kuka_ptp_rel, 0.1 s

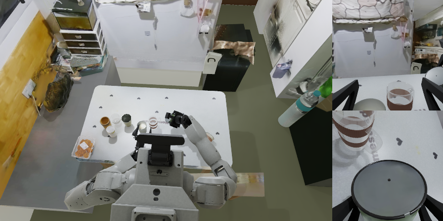R joints -16 -28 33 103 22 -35 52, 574 -42 128, 43 50 -75, 90 -25 35, 72. L joints -11 42 -39 -111 13 -31 -38, 461 150 187, 94 -17 31, -18 -98 2, 89. Camera -131 -38 1462, 50 3 -86, 6 -100 0

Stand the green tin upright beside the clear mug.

R: PTP_REL {A1 2.07, A2 1.34, A3 -2.07, A4 -0.24, A5 -2.03, A6 1.48, A7 -1.77}
R: GRIP(65.6)
L: GRIP(90.0)
